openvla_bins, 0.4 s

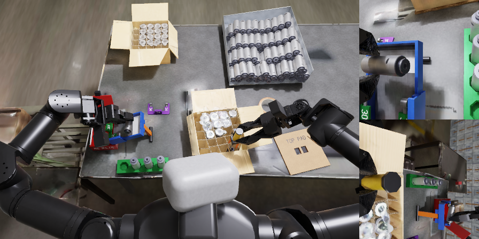R 220 70 1008, -79 37 49, -13 -88 46, 22. L -220 4 1129, 40 17 90, -90 24 36, 29. Camera 1153, -1 -46 -89

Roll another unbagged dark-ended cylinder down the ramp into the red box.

128 128 128 128 128 128 0 132 129 136 134 127 125 0
